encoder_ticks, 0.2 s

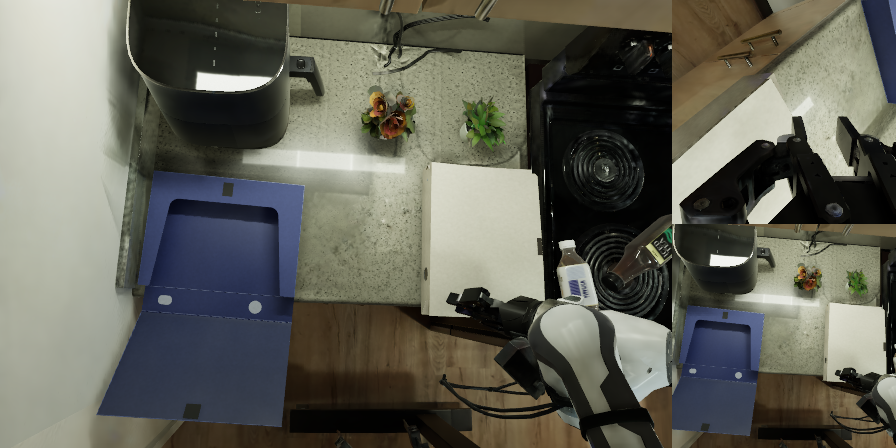R joints -10 -2 -2 -143 54 133 -18, 478 13 158, 19 56 -81, 49 66 57, 30. Camera 492 315 1050, 15 -8 -99, 0 -100 8
1932,2030,2031,420,2662,3556,1843,30

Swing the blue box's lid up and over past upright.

1941,1983,2033,352,2746,3529,1809,39
